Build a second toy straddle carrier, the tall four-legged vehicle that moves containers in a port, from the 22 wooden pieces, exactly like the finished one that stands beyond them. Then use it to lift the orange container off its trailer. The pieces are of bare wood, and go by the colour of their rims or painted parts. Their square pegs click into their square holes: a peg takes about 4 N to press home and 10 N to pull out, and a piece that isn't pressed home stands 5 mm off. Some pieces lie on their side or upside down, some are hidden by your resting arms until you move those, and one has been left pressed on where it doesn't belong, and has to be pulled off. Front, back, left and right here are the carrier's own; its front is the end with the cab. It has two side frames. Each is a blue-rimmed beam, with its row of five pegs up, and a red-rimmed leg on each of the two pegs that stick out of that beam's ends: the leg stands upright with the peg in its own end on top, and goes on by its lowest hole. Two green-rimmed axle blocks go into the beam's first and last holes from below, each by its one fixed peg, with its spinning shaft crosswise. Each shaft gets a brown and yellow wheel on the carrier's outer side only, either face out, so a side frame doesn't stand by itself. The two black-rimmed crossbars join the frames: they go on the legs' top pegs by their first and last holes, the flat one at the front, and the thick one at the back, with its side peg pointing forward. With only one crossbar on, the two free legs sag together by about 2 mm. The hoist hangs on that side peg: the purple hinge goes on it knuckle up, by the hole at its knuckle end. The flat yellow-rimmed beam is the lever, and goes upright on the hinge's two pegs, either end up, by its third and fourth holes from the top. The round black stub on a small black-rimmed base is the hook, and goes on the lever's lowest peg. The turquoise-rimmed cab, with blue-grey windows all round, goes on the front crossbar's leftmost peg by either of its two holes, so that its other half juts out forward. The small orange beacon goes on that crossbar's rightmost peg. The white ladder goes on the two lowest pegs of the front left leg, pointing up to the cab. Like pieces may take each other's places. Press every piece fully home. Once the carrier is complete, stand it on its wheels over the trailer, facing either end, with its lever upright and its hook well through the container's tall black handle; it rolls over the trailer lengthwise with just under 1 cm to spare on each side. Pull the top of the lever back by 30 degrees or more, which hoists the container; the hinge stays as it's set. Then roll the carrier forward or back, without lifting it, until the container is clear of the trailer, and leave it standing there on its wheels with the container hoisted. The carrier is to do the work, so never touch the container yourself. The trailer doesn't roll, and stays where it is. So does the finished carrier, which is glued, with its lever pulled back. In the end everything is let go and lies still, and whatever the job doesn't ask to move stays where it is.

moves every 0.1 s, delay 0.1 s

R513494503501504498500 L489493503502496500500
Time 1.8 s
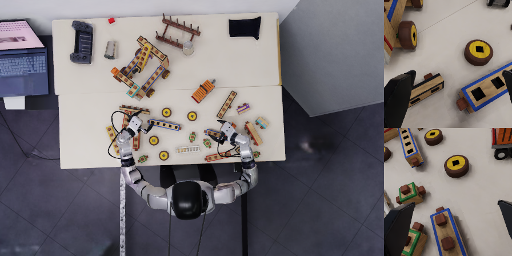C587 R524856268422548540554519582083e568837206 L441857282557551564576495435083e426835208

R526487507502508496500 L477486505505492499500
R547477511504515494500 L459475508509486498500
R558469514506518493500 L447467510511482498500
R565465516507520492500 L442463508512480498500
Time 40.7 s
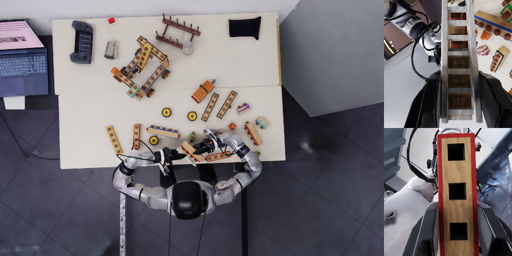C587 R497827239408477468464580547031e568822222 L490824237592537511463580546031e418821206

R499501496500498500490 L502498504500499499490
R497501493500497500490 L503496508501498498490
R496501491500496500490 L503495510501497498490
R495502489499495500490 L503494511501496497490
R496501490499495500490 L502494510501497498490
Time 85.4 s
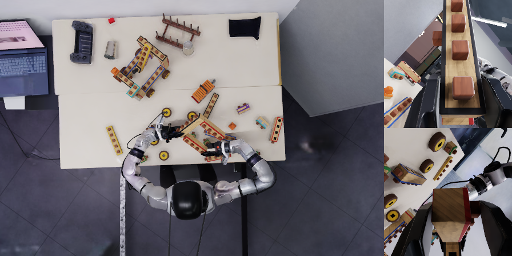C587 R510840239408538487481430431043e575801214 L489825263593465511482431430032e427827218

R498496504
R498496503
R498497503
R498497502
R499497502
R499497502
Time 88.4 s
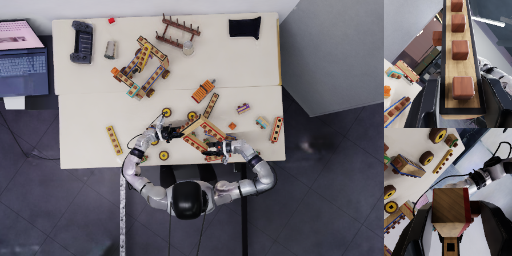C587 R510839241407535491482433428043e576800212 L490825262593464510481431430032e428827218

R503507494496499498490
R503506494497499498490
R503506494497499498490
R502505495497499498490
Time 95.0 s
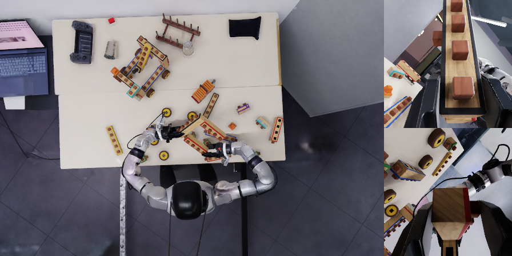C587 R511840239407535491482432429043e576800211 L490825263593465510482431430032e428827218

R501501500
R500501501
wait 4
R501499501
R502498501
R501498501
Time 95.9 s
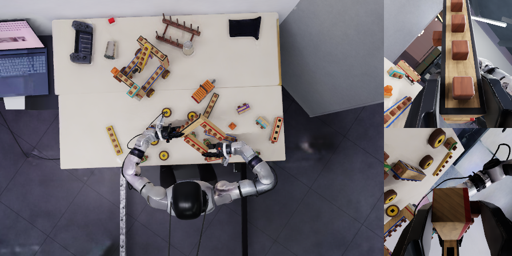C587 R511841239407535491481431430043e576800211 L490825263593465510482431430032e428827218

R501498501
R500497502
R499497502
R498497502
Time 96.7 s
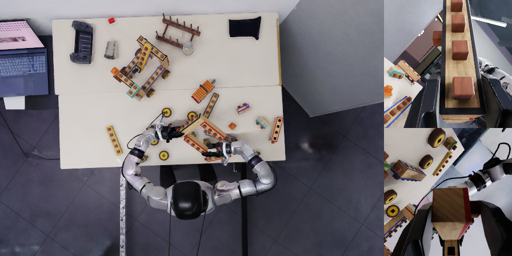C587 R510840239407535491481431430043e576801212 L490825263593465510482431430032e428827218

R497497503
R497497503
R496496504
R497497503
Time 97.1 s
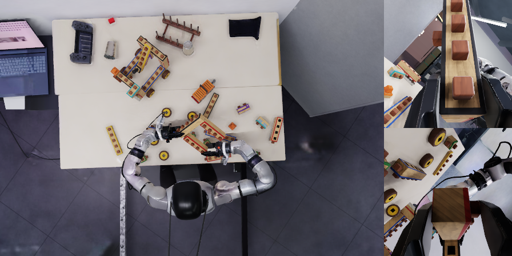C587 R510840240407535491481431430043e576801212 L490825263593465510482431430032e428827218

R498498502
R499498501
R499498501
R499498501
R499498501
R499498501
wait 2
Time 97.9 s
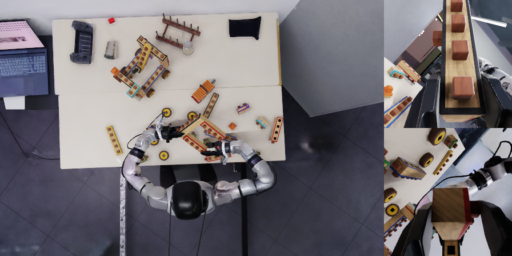C587 R509839240407535491481431430043e576801213 L490825263593465510482431430032e428827218

R497496502 L502501498
R495494504502500502490 L504502496499502500490
R494493505502500502490 L505504494498503501490
R494492506503500503490 L506505493498504501490
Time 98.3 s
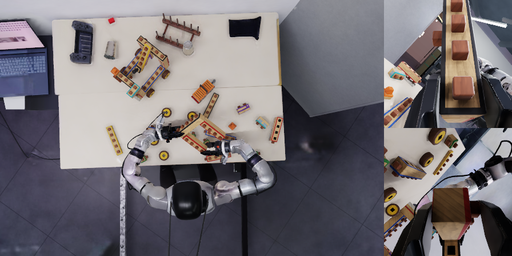C587 R509839241407535491481431430043e576801213 L490825263593464511482431430032e428828217

R495493505502500503490 L506505493498503501490e503510497
R496494504502501503490 L505506494498503502490e503510497
R496494504502501503490 L504505496499502502490
R497493504503501503490 L506503495500503502490
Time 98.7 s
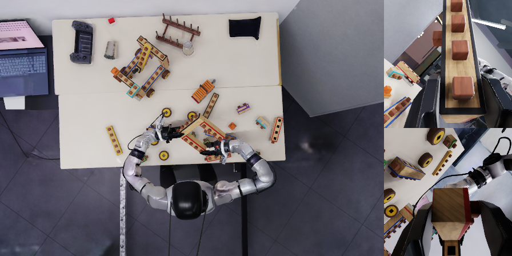C587 R508839241407535490482431430043e575801214 L490825263593464511482431430032e428829217

R499496503502501501490 L503503497500502501490
R500499501 L501502500500501501490
R503501499501501500490 L500501500
R506503497 L500500501500500501490
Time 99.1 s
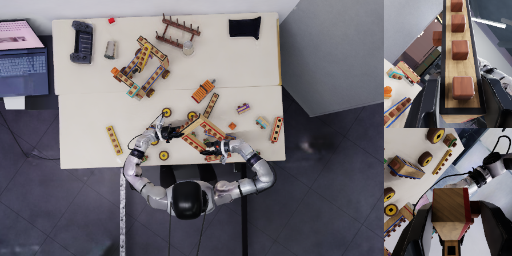C587 R508839241407534491482431430043e576801213 L490825263593464510481431430032e428830217

R505503498 Le502506498
R504503498 L499502501e502506497
R503503498 L497502501
R503502498 L498502502
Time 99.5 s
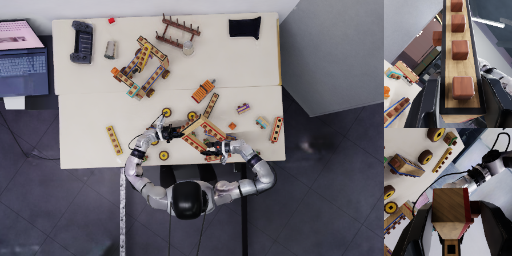C587 R509839241406534492482432429043e576801213 L490825263593464510480431430032e429831217

R503503498 L498502502
R503503498 L498502502
R503503498 L498502502
R502502499 L498501502
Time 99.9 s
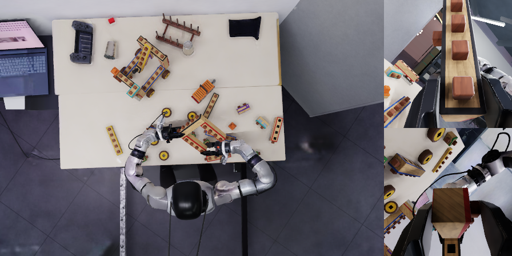C587 R509839241406534492482432429043e576801212 L490825262593465509481431431032e429831217

R502502499 L498501501
R502502499
R502502499 L499500501
R501501499 L498501502
R501502499 L498501502
R502502499 L498501502
R502501500 L499500502
R501501499 L499500502
R501502499 L499500502
R501501500 L499500502
R501501499 L498500502500499500521
R502502499 L498500502500499500521
R501501500 L499500501500499500517
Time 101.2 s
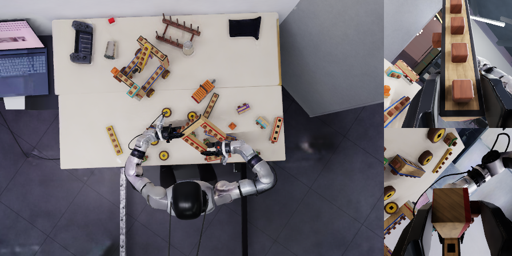C587 R510840240407536491480431430043e576801212 L489825264593465511483431430049e429831217

R498497502 L503501497
R498497502 L503501497
R498497502 L502500498
R498498501 L502500498
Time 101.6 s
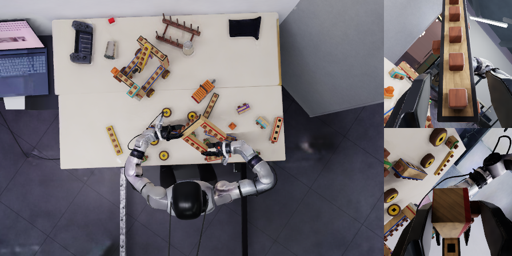C587 R510840240407535491481432430043e576801212 L489825263593465511482431430051e429830216

R499498501 L494503498
L486506497
L476511496502501503500
L471516495504500505500
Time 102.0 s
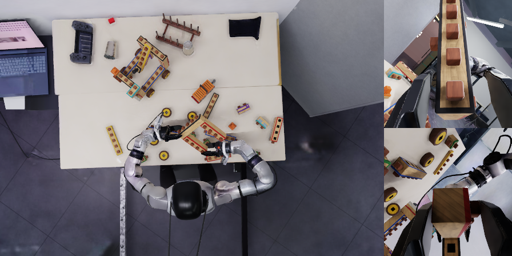C587 R510840240407535492481432429043e576801212 L484826262593464509481432429051e427830215

L477516492514502513500e493495495
L484514489522503520500
R507498507496503497490 L490511488529504525500
R515496513492507495490 L493510488533505526500
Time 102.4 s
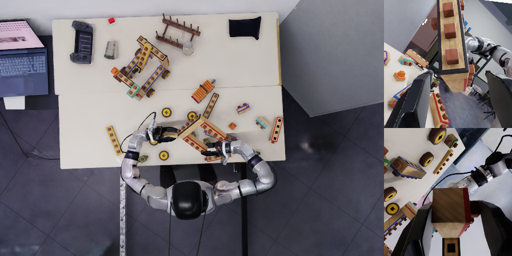C587 R510839241407535491481431430043e576800213 L479830259598482501490445417051e425827214

R508503511484509490490 L498510489535507525500
R496511505478509487490 L499511490535507524500
R480517494480504488490 L499511491535508524500
R472519486484500490490 L500511493535508523500
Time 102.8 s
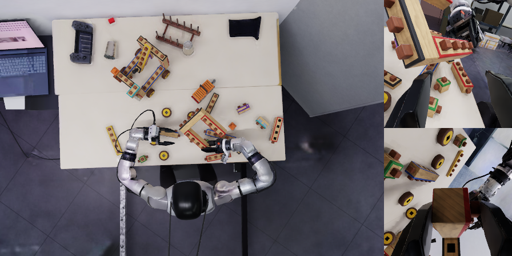C587 R509841244411545491466423446043e574801216 L478833255599512490493481402051e423823213

R476517486490499493490 L501511495536509522500
R481512488493498496490 L501510496536510521500
R491507494496500497490 L502509497536511521500
R496503497 L503509498536511521500
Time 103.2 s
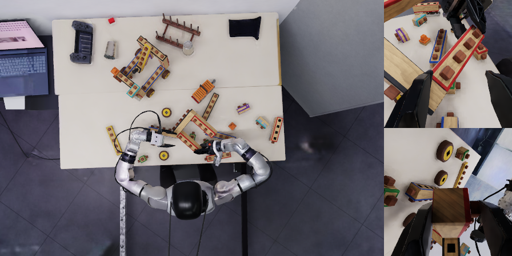C587 R501845240414549486463420453043e572805221 L479835253591541490480520404051e421819213

L506509500536512520500
R501501498 L507510501536513519500
R500501498 L509509502532513517500
R500501498 L510508502529512516500
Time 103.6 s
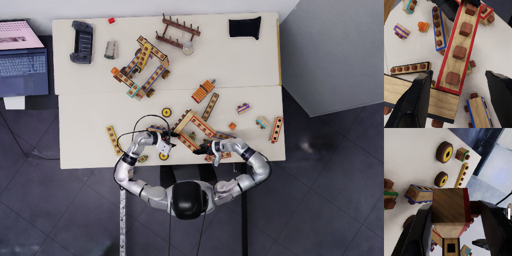C587 R501845240414549486462420453043e572805222 L482838252578562498458550424051e421817214

L508506502522508512500
L505505502516506509500
L502504502508503505500
L500502503504501503500
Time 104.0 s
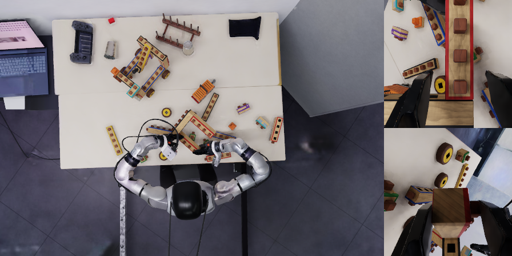C587 R501845240414549486462420453043e572805222 L485839252571571505445559441051e422816215

L499501502
L499501502
L499501502
L499501503
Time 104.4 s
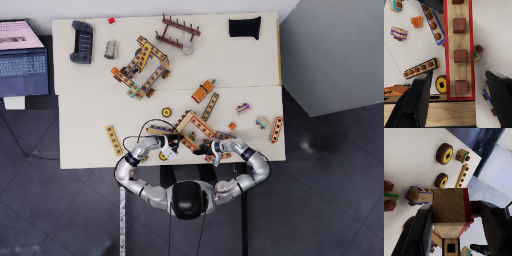C587 R501845240414549486462420453043e572805222 L485839252570571505444559441051e422816215

L499500502
L499500502
hold
L501503500500498499500
L503506498499497498500
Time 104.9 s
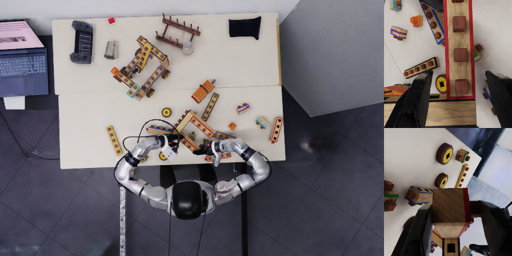C587 R501845240414550486462420453043e572805222 L485839253570571506445560441051e422817215

L509512498
L514515499
L515516500
L514516500
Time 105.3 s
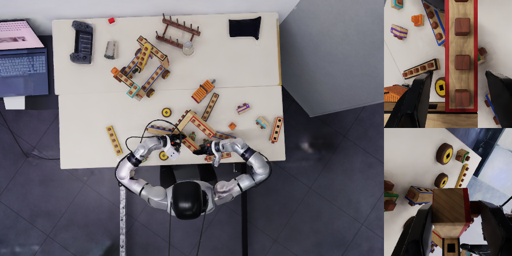C587 R501845240414550486462420453043e572805222 L489844253571570507447560440051e423819216

L510513500
L508510499
L504506499500500500460
L502503499500500500460
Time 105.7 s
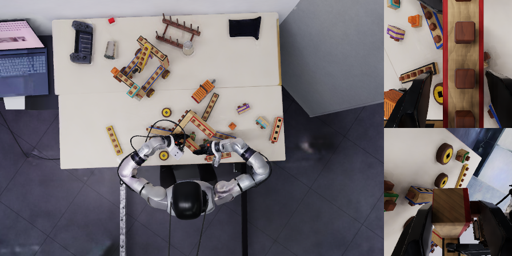C587 R501845240414550486462420453043e572805222 L492847253571570508447560439034e424821217

L501501498500500500463
L501500498500500500470
L501500498500500500470
L501500499500501500470
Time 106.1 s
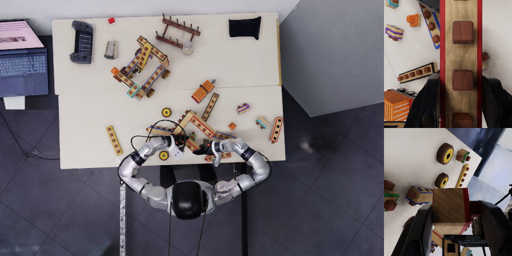C587 R501845240414550486461420453043e572805222 L492847253571571508447559439031e425821217

hold
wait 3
R500500500500500500522
R500500500500500500522
R500500500500500500518
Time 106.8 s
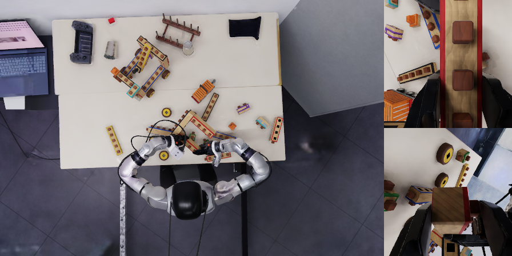C587 R501845240414549486462420453062e572805222 L492848252570571506446558439031e425821217

R501502499 L500498502
R501502499 L500498502
R501502499 L500498502
L500498501
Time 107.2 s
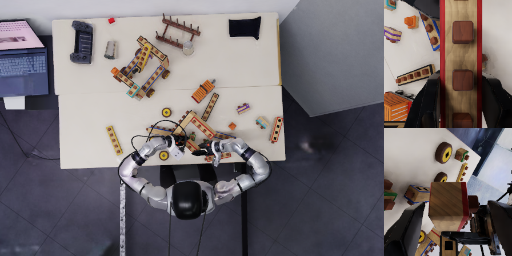C587 R501845240414549486462420453063e572805221 L492848252570571506446559439031e424821217

R507498501 L485497501501496505490
R513494502 L470495500502493510490
R520490503 L449492498503490518490
R523488505 L438490496504489522490
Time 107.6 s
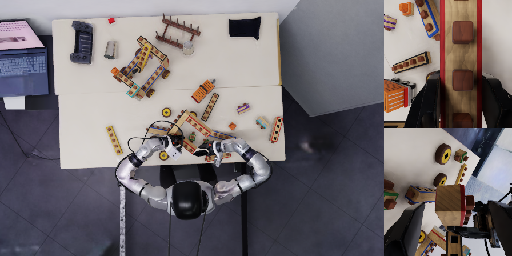C587 R504843240414549485462420454063e573803220 L482847253561578513445554437031e421816212

R519490504 L430492496504486525490
R515493503 L429493496504486526490
R508496502 L428497495503486526490
R505499502 L426498497504486527490
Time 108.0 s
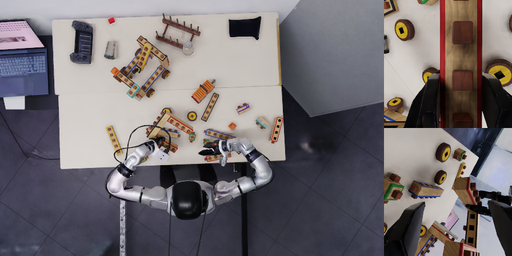C587 R509840240414549485462420454063e574800218 L456844252530592526442540429031e416804201

R502500502 L424501497504486527490
R502500502 L423501498504485528490
R502500502 L420502499504484528490
R502500502 L419504498504483528490
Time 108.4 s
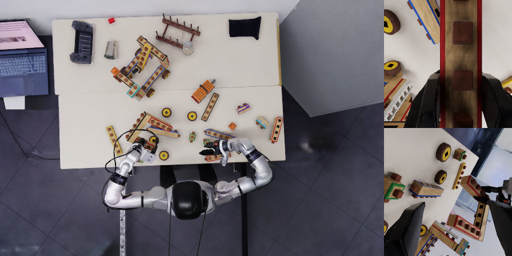C587 R510840241414549485462420454063e574800217 L431843251495594534443525422031e416797192

R502500502 L417506497503483528490
L415505496504482529490
L413505496504482530490
L412504494505481531490
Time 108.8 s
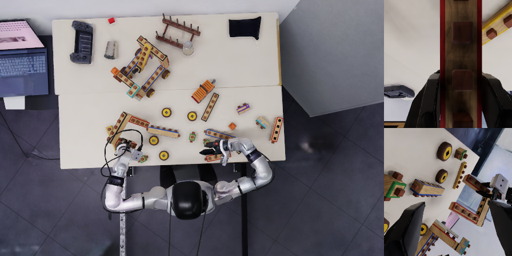C587 R510840241414549485462420453063e574800217 L405846251460585534451512413031e416796190

L412505494505481531490
L412506493505482531490
L412506492505482531490
L412504490505482532490
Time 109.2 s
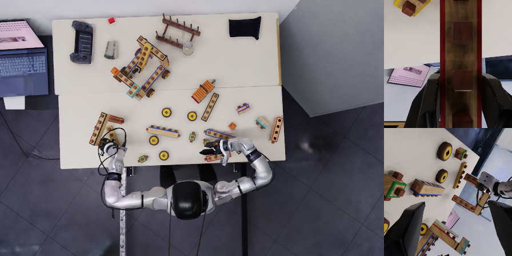C587 R510840241414549485462420453063e574800217 L376853251428564528467504406031e415804195

L437506490503486524490
L459507488501491516490
L478504490500495510490
L485504491499497507490
